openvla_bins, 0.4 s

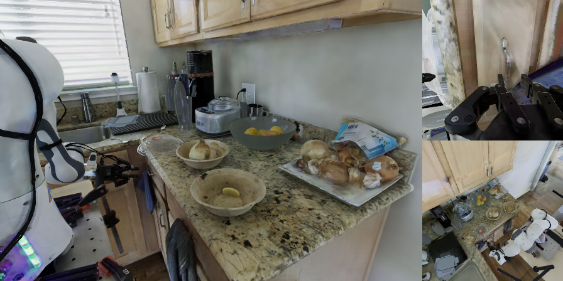R -358 152 1052, 85 5 52, -21 95 24, 34. Camera 402, -4 -93 -36

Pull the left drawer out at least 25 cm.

128 128 128 128 128 128 99
